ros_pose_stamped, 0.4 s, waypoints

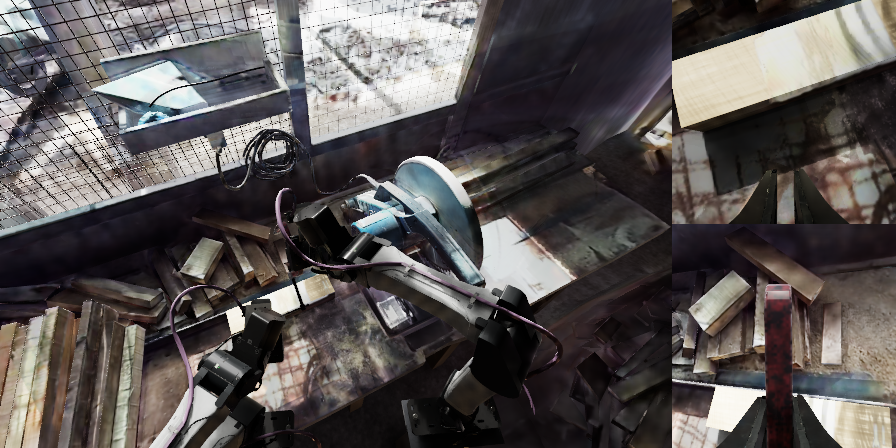R 327 107 262, 58 54 -61, 46 -84 -30, 12. L 177 190 122, 60 4 -80, 3 -100 -3, 8. Camera -106 30 875, 62 -3 -78, -7 -100 -2
right_pose: {position: {x: 0.3274, y: 0.1072, z: 0.2618}, orientation: {x: -0.884, y: -0.160, z: -0.370, w: 0.236}}
right_gripper: {position: 0.0119}
left_pose: {position: {x: 0.1774, y: 0.1905, z: 0.1224}, orientation: {x: -0.947, y: -0.009, z: -0.319, w: 0.019}}
left_gripper: {position: 0.0082}

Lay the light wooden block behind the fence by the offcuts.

right_pose: {position: {x: 0.3598, y: 0.1035, z: 0.3338}, orientation: {x: -0.832, y: -0.133, z: -0.494, w: 0.217}}
right_gripper: {position: 0.0000}
left_pose: {position: {x: 0.2019, y: 0.1964, z: 0.1232}, orientation: {x: -0.947, y: 0.100, z: -0.303, w: -0.046}}
left_gripper: {position: 0.0075}
